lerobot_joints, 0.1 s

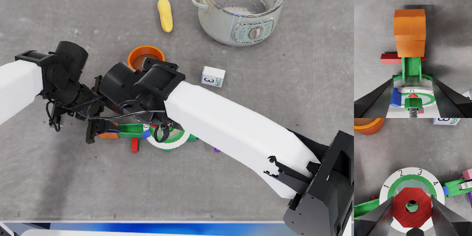R joints 57 118 109 -67 27 66, 318 24 134, 46 -10 -88, -22 -97 -1, 40. L joints -13 99 69 -48 31 -106, 319 137 77, 1 -54 -84, 100 2 0, 46. Camera 4 -1 706, 46 0 -89, 3 -100 2
{"right_j1.pos": 56.6, "right_j2.pos": 118.4, "right_j3.pos": 109.3, "right_j4.pos": -67.4, "right_j5.pos": 27.3, "right_j6.pos": 65.7, "right_grip.pos": 45, "left_j1.pos": -13.5, "left_j2.pos": 99.4, "left_j3.pos": 69.2, "left_j4.pos": -48.4, "left_j5.pos": 31.4, "left_j6.pos": -106.4, "left_grip.pos": 52}

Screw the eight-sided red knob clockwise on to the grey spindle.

{"right_j1.pos": 56.6, "right_j2.pos": 118.7, "right_j3.pos": 109.5, "right_j4.pos": -67.7, "right_j5.pos": 28.7, "right_j6.pos": 65.9, "right_grip.pos": 0, "left_j1.pos": -13.5, "left_j2.pos": 99.6, "left_j3.pos": 69.3, "left_j4.pos": -49.0, "left_j5.pos": 30.1, "left_j6.pos": -106.8, "left_grip.pos": 52}
